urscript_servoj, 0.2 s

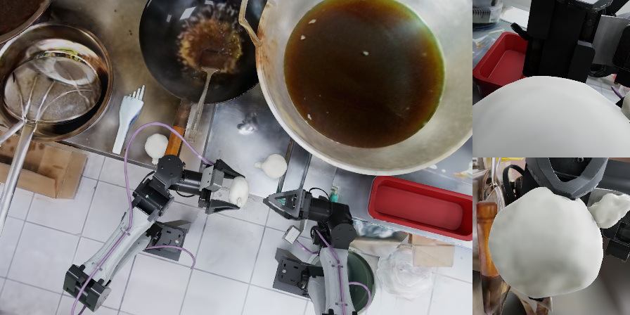R joints 10 64 26 65 -83 -59, 188 -57 320, -6 100 6, 7 -5 100, 89. L joints -20 53 40 0 66 -4, 186 29 321, 6 -99 -10, -95 -9 29, 74. Camera 140 18 1384, 12 3 -99, 26 -96 0
servoj([0.1787, 1.1168, 0.4611, 1.1400, -1.4420, -1.0227]) # right
rq_move(1) # right
servoj([-0.3452, 0.9309, 0.6941, -0.0072, 1.1442, -0.0715]) # left
rq_move(44) # left

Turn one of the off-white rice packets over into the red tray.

rq_move(0) # right
servoj([-0.3395, 0.9183, 0.6877, 0.0457, 1.1756, -0.0639]) # left
rq_move(48) # left
